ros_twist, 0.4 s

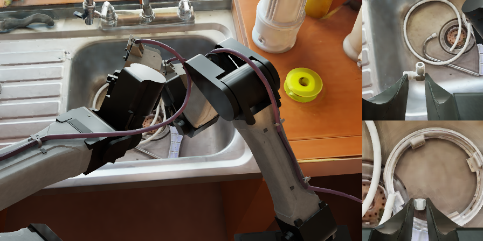R 421 -28 -184, 71 7 -70, 10 -100 0, 14. L 292 90 80, 84 3 -54, -18 -92 -34, 18. Camera -117 4 701, 50 -4 -87, -8 -100 0

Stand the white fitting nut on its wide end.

right_twist: {linear: {x: 0.011, y: 0.005, z: 0.044}, angular: {x: -0.05, y: 0.02, z: 0.06}}
right_gripper: {position: 0.000}
left_twist: {linear: {x: 0.000, y: 0.000, z: 0.000}, angular: {x: 0.00, y: 0.00, z: 0.00}}
left_gripper: {position: 0.000}
